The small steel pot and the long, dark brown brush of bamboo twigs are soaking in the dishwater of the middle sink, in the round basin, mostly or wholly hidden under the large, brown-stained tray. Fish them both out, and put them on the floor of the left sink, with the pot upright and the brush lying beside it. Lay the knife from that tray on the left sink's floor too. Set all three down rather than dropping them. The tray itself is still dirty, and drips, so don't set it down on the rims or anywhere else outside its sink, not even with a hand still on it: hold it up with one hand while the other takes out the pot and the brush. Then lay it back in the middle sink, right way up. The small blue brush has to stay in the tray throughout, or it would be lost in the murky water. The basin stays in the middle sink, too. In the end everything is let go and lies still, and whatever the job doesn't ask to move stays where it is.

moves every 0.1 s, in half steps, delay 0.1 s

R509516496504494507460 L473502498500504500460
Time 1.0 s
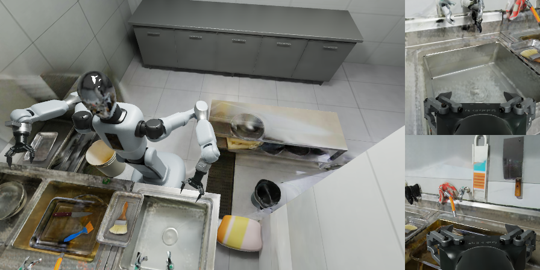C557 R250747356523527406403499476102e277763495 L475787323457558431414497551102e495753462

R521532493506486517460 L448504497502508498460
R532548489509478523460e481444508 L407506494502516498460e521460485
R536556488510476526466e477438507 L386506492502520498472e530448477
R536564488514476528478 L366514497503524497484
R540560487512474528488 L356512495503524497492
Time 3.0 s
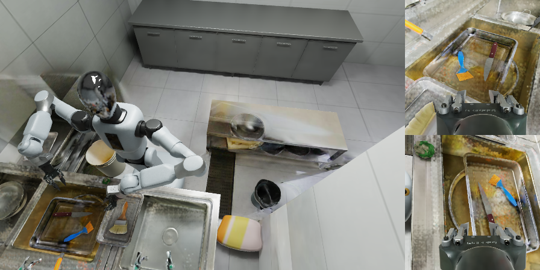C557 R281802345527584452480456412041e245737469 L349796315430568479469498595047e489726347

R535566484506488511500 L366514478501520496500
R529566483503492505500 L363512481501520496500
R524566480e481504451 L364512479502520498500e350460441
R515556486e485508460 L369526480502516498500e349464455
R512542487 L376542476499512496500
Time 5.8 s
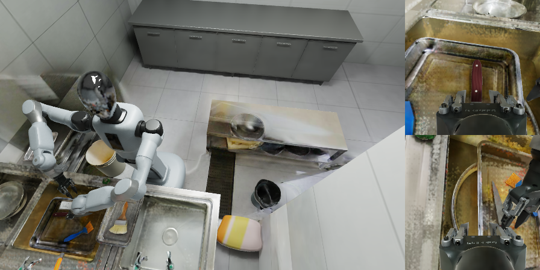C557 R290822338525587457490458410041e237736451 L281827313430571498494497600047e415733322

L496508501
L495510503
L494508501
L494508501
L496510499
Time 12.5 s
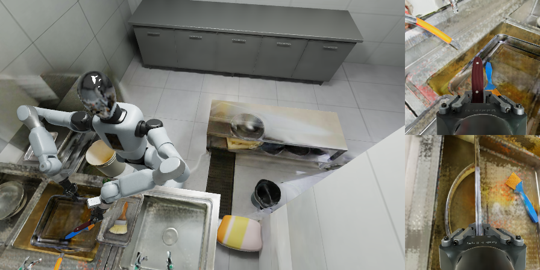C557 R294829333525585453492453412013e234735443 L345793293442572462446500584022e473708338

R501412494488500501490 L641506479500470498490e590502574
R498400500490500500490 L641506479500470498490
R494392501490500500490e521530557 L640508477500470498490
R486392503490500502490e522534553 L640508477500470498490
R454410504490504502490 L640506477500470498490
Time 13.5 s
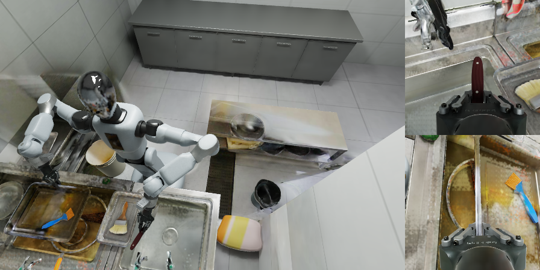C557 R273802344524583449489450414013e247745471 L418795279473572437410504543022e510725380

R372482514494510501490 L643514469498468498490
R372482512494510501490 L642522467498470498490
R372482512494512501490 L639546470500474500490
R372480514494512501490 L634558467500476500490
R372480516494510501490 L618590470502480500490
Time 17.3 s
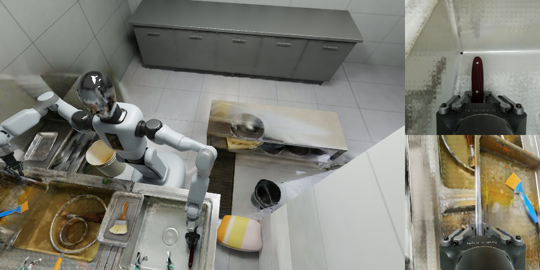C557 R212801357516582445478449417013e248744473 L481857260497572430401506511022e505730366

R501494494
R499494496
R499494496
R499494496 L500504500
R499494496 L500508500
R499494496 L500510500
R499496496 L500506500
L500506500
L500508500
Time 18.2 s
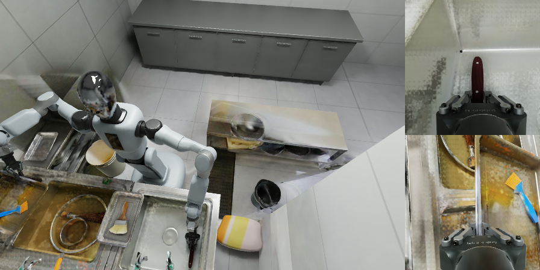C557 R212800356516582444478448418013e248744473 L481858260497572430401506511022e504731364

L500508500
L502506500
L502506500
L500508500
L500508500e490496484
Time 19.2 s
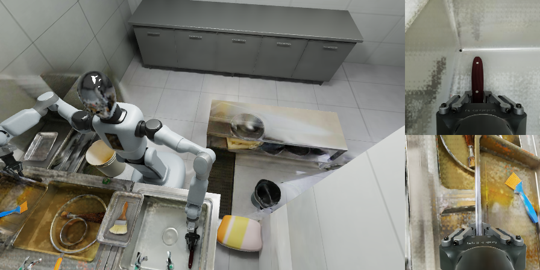C557 R212800356516581444478448418013e248744473 L480860259497571430401505510022e502731361

hold
L500500502500500500523
L500498502500500500523
L499496504500500500521
L502496508500500500508
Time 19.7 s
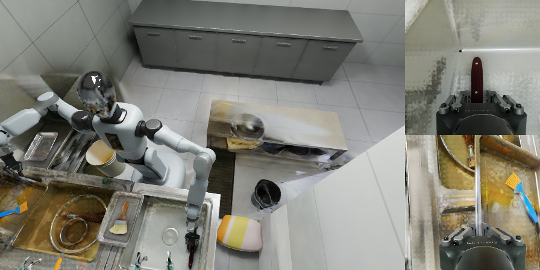C557 R212800356516581444478448418013e248744473 L480860259496571429401505511040e503730363

L503480524
L505464540
L484432538504500501500
L463406529507502503500
L443376512505504505500
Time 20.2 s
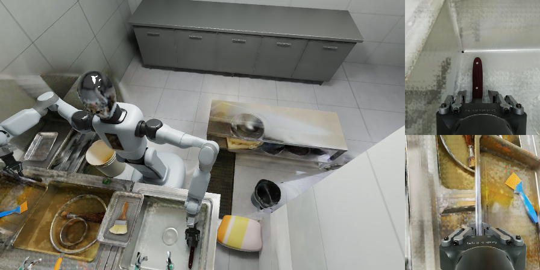C557 R212800356516581444478448418013e248744473 L480850266497573431401506511044e509729375

L439370511508504507500
L431364505506506507500
L429366505505506505500
L416380510507504505500
L402388511507506505500
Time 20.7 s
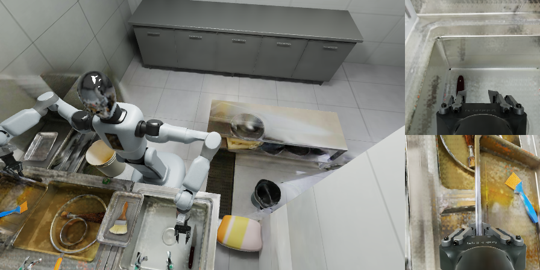C557 R212800356516581444478448418013e248744473 L465819269492578438401501513044e514734391

L385410517509508502500
L377428517509506502500
L367454519509508502500
L365470519509508502500
L364488524509506502500
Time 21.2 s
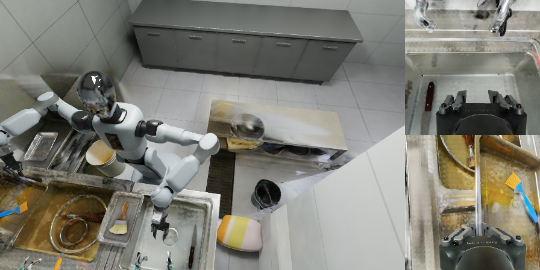C557 R212800356516581444478448418013e248744473 L435800273486582445402495518044e508721377

L364494524508506500500
L364500526510506500500
L363498522509506502500
L367498517509504502500
L367498517509504502500
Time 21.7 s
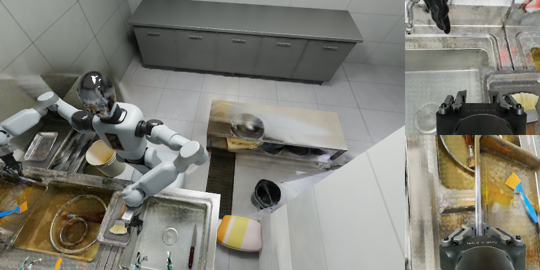C557 R212800356516581444478448418013e248744473 L399799279482586453403491521044e490704354

L364496515509506502500
L367498517509504502500e409506430
L366496515507504503500e411526431
L363496518509504504500
L362502514509504504500
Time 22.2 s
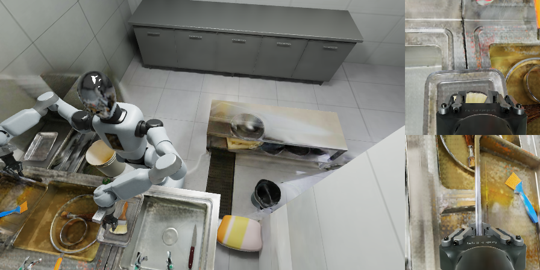C557 R212800356516581444478448418013e248744473 L364798284478590461404487524044e465703336

L363510511509502504500e406588437
L371536510507502503500e399584448
L374554505505502503500
L396584500
L410596491e412592482
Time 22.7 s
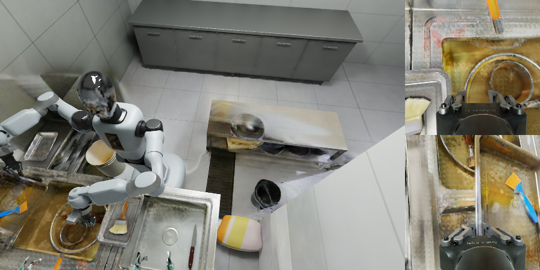C557 R212800356516581444478448418013e248744473 L331807288475591467405483527044e440720323

L437598491e432598490
L446586495
L459556492
L476542493
L492522492
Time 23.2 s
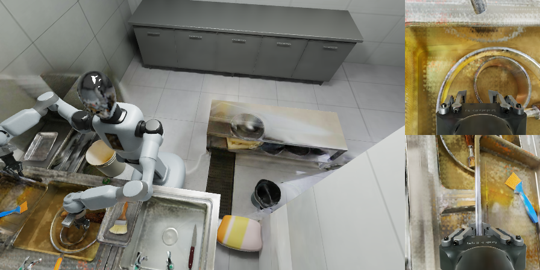C557 R212800356516581444478448418013e248744473 L315826288475591468405483527044e423736321

L501508494e500514500
L503502495e504510501
hold
L505500497
L505500497
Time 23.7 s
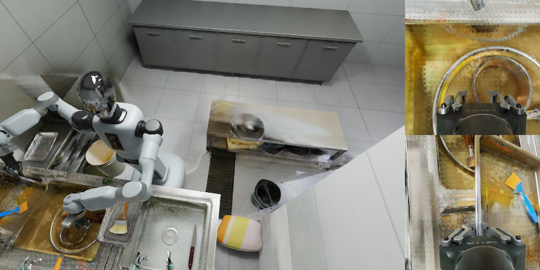C557 R212800356516581444478448418013e248744473 L314828287475591468405483526044e422739321

L505500497
L503500497
L503500497
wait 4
L498516490
L494534481
L492546481
L492548483
L490544484
L491542486
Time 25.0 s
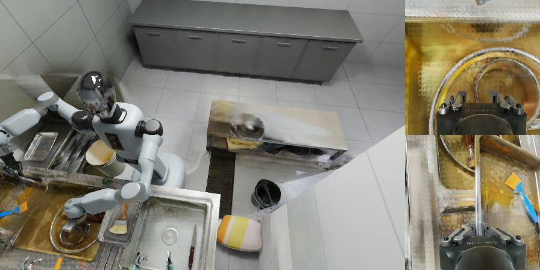C557 R212800356516581444478448418013e248744473 L312836283475591467405483526044e419743322

L491534488
L492532490
L495520495502500500460
L498510500502500500460
L498500500500500500467
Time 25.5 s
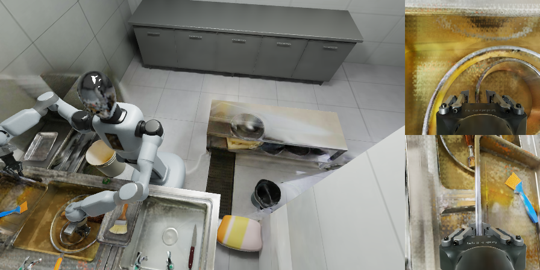C557 R212800356516581444478448418013e248744473 L311843280475591468405483526025e415746323

L497500503500500502486
hold
Le498490498
Le496490499
L502484500
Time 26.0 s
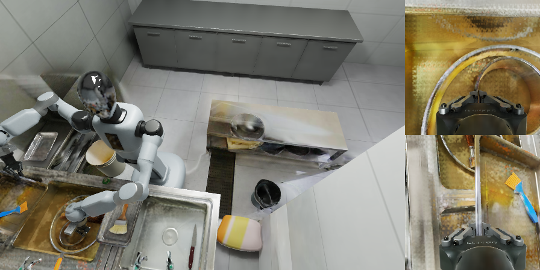C557 R212800356516581444478448418013e248744473 L310843281474591468405482526004e416745322

L500466500
L498442500
L496428499
L498412498
L500402500
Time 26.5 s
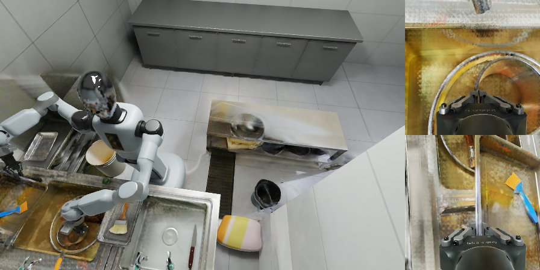C557 R212800356516581444478448418013e248744473 L312832281475592468405483525004e417740322

L500398500e518472498
L500402502e518482498
L499422504
L497438503
L498466500
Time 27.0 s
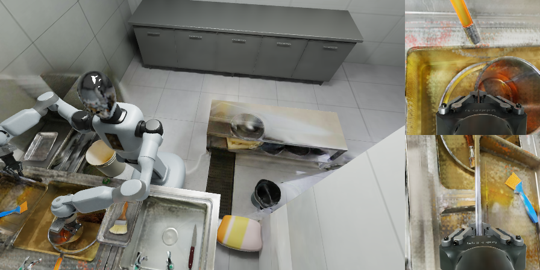C557 R212800356516581444478448418013e248744473 L313811281475591468405483526004e421733321

L498486498e500506500
L498496500e498510500
L497498503
L496496501
L496496501
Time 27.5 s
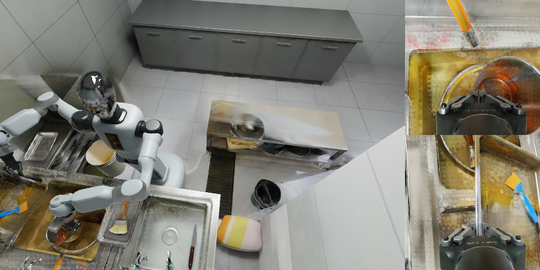C557 R212800356516581444478448418013e248744473 L313808281475591468405483526004e423732321

L496496501
L496496501
L496496501
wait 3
L510474508498510500497
L522452518496518501497
L539416526493530504497
L545400537493540504497
L572396538493542504497
L594404535493540504497
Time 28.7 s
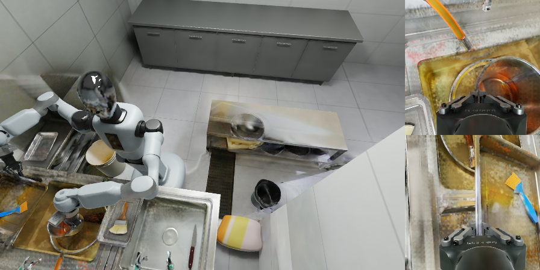C557 R212800356516581444478448418013e248744473 L322791286466589471414483548004e437722323

L623434520497530503497
L632458512498522502497
L664484493499512494497e563254646
L684500482500506492497e542312646
L686504480501504494497e534374626
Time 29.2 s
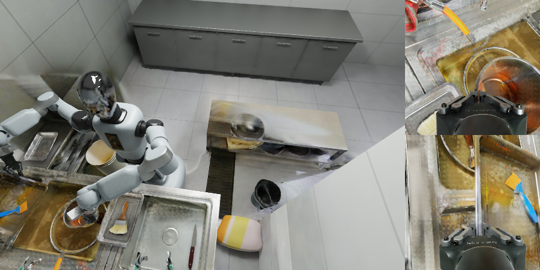C557 R212800356516581444478448418013e248744473 L350778290457588478428482567004e460687342

L670504483501504496497
L657506488503504497497
L653504487503504497497e538476561
L652502485503504497497e538486553
L652500483502504498497
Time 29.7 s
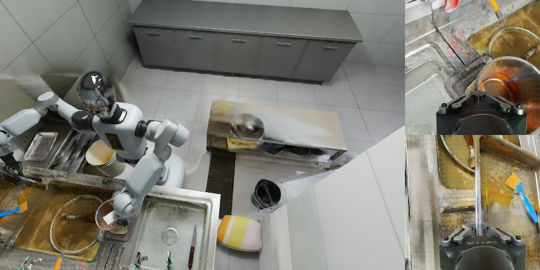C557 R212800356516581444478448418013e248744473 L390779288459590483433483572004e470671364

L650500484502502500497
L648498486502502500497e544514533
L648498482502504500497e524504527
L651500481502504498497
L653514481502502498497
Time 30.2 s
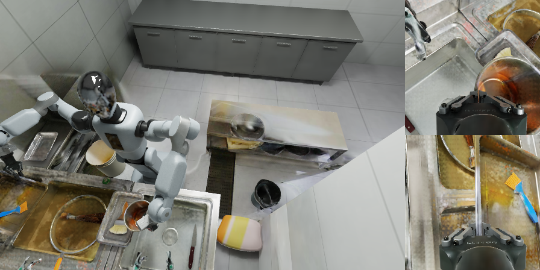C557 R212800356516581444478448418013e248744473 L427779285460591487437483576004e481674372

L650524484502504500497
L637554489e514526481
L629580490502500498497e516536472
L595610502
L566630502502500500497
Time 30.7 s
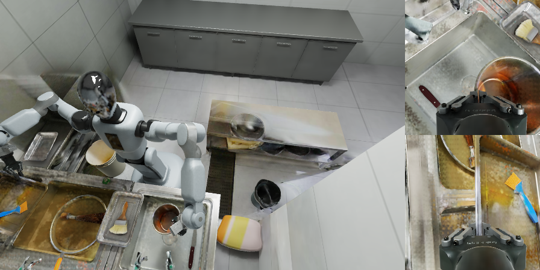C557 R212800356516581444478448418013e248744473 L459792282460591489441483579004e487682369

L535644511
L521646510
L508628510e525574472
L508616510e522572477
L505584503
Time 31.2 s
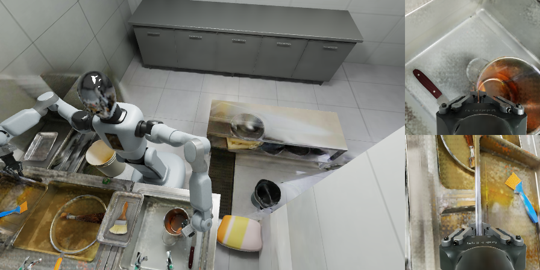C557 R212800356516581444478448418013e248744473 L467826284460591490441483579004e493699361

L505562503
L504542499
L504536501
L504520501
L504506501
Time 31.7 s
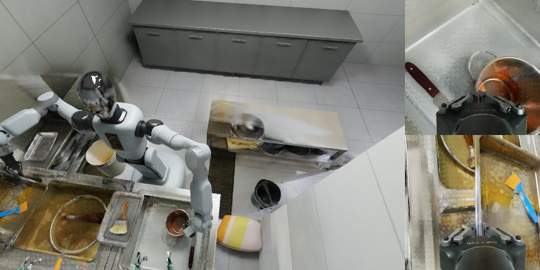C557 R212800356516581444478448418013e248744473 L467838285460591490441483579004e494707356

L504502501
L504502501
L504502501
L504502501
L504502501
L504502501
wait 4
L500506502
L500510502
L500500500
L500500500
hold
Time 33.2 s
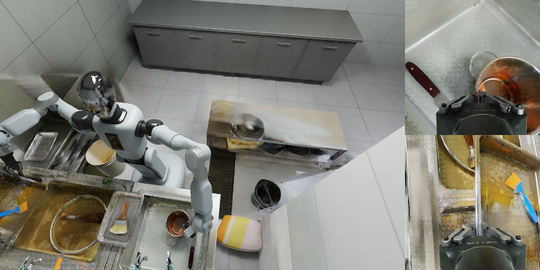C557 R212800356516581444478448418013e248744473 L467839284460591490441483579004e494707356

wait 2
L500500500500500500537
L500498502500500500537
L502496500500500500530
L502494502500500500512
L513470503
L520446506
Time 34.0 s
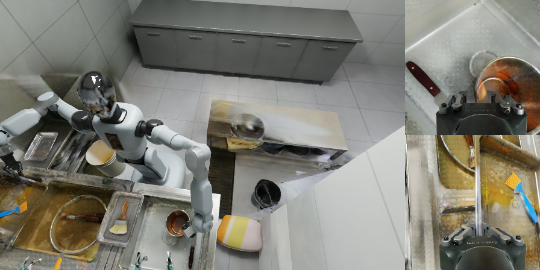C557 R212800356516581444478448418013e248744473 L468837284460591490441482579039e494706357

L505410505496506501500
L488388509495512503500
L461370509491516504500e519452568
L448368513490518502500e515454566
L406390519491520504536
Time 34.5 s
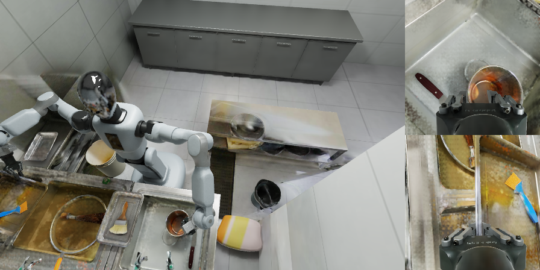C557 R212800356516581444478448418013e248744473 L466812286459591490448486584040e497696368

L382420524491522504536
L359456529491522504527
L351478529491520504509
L345492532493522504500e488496484
L347498531494522501500e483498471
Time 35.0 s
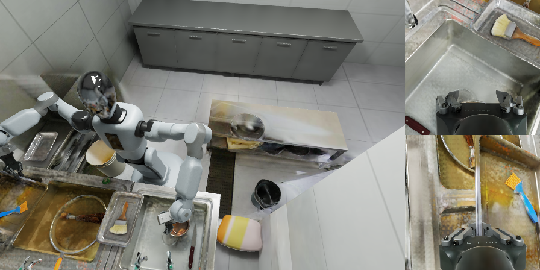C557 R212800356516581444478448418013e248744473 L436797290455588489462492592075e494688373

L347498531493520504500
L347498531493520504500
L352500532494520501500
L351498531492520502500
L351498531492520502500
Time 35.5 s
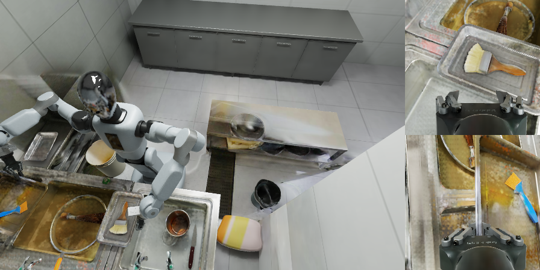C557 R212800356516581444478448418013e248744473 L398797296451587490478498597075e485686362

L351500531492520502500
L351498529493520504500
L353498528493520504500
L354500526492520502500
L354500524490518502500
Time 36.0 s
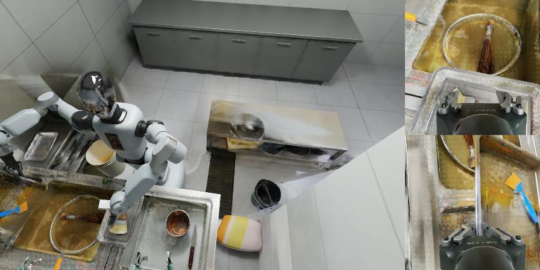C557 R212800356516581444478448418013e248744473 L361797303449586493494505600075e464683347

L355518521493516504500e400520444
L357534521495514503500e397536443
L371562518497510503500
L379576516496508501500
L397596514
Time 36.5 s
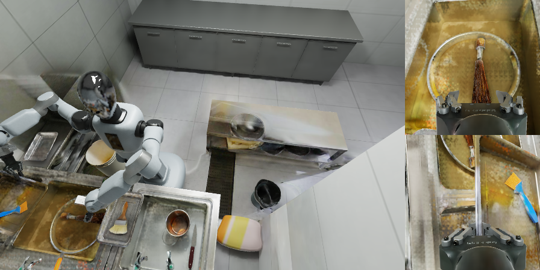C557 R212800356516581444478448418013e248744473 L327807308447584494506510599075e438690334

L401602514e423606449
L420594507e445612457
L428582510
L445554502
L462538502e481558488
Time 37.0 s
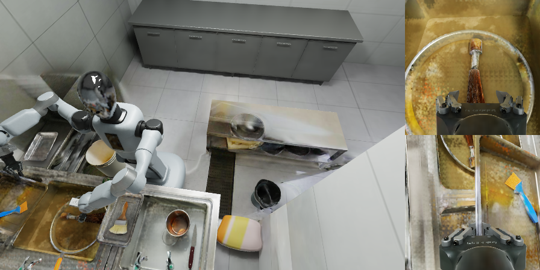C557 R212800356516581444478448418013e248744473 L306830312447585495507510599075e419711324

L480514494e502538491
L491502498
L499494494
L500496498
hold
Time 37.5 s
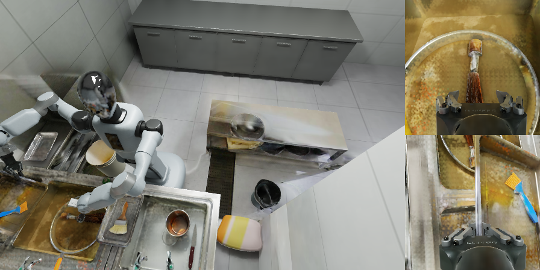C557 R212800356516581444478448418013e248744473 L303834312447584495507511599075e417719323

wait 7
L489518494
L477534491
L470548494
L471550490e477558497
L472548492e481560498
L472544496
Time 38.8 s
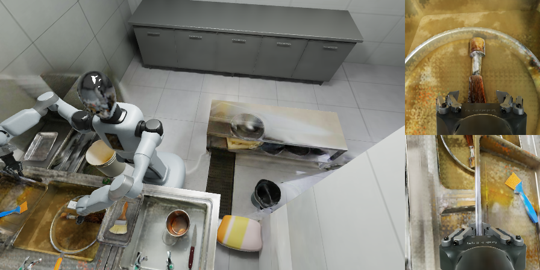C557 R212800356516581444478448418013e248744473 L297843310447584494507511599075e412726323

L473534500
L479530498
L487518499500498502460
L494506501500498502460
L498500500500500500460
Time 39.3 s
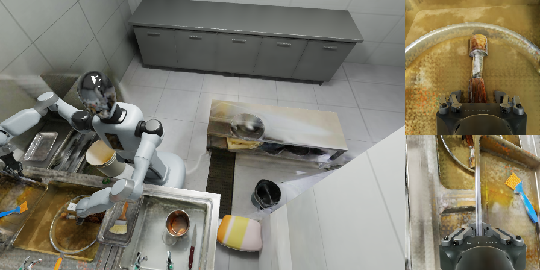C557 R212800356516581444478448418013e248744473 L293850309446584494506511599056e409737323

L498500502502500500460
L500500500500500500465
L498500502500500500468
L498500502500500500468
L498500502500500500468
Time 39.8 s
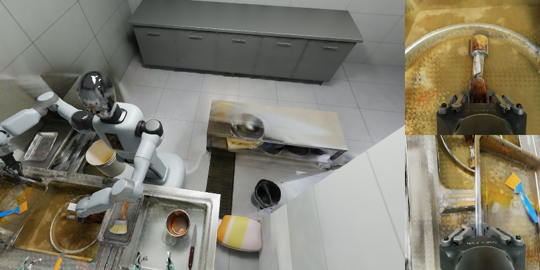C557 R212800356516581444478448418013e248744473 L293849309446584494506511599033e410736323

L498482502
L498462502
L498438500
L498426500
L498408502e513432501
L499394504e513422505
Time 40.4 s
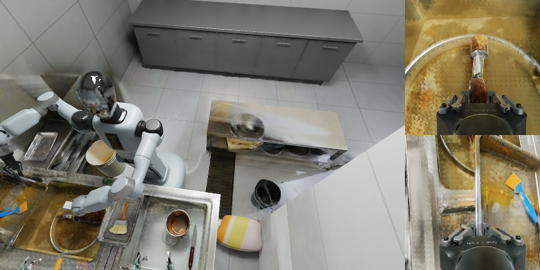C557 R212800356516581444478448418013e248744473 L293837309447584494506511599033e412729323

L500392502
L501398504
L499418504
L498436500
L500470502e498468509
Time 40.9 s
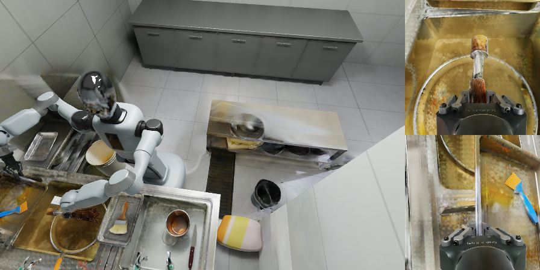C557 R212800356516581444478448418013e248744473 L293813309446584493506512599033e416713324

L498488500e495480507
L500504502
L499504504
L499504504
L499502504
L499502504
